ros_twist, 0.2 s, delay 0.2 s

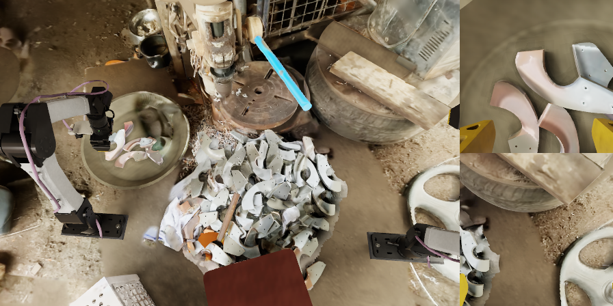R 280 -544 463, 50 -2 -87, -1 -100 2, 94. L 326 562 133, -7 30 -95, 98 17 -2, 63. Camera -81 0 1021, 39 7 -92, 7 -100 -4

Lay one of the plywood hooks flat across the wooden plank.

right_twist: {linear: {x: 0.000, y: 0.000, z: 0.000}, angular: {x: 0.00, y: 0.00, z: 0.00}}
right_gripper: {position: 0.094}
left_twist: {linear: {x: 0.000, y: 0.000, z: 0.000}, angular: {x: -0.01, y: 0.01, z: 0.00}}
left_gripper: {position: 0.062}
